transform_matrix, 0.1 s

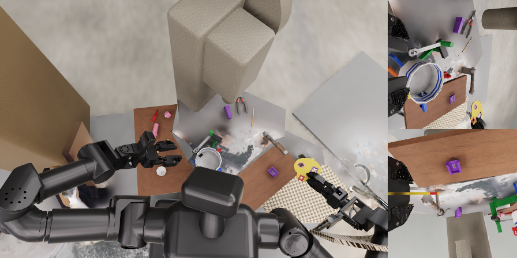R 230 -453 128, 67 61 -43, 41 17 89, 4. L 277 133 244, 28 -75 -59, -85 -48 22, 36. Camera 20 58 1302, 32 1 -95, 6 -100 1
right matrix: -0.615 0.413 0.672 0.230 0.777 0.172 0.606 -0.453 0.135 0.895 -0.426 0.128; gripper: 0.004
left matrix: 0.450 -0.849 0.277 0.277 -0.445 -0.483 -0.754 0.133 0.774 0.216 -0.595 0.244; gripper: 0.036

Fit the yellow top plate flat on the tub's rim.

right matrix: -0.451 0.631 0.631 0.222 0.796 -0.035 0.604 -0.450 0.403 0.775 -0.487 0.179; gripper: 0.000
left matrix: 0.602 -0.715 0.355 0.274 -0.342 -0.633 -0.694 0.105 0.721 0.297 -0.626 0.279; gripper: 0.028
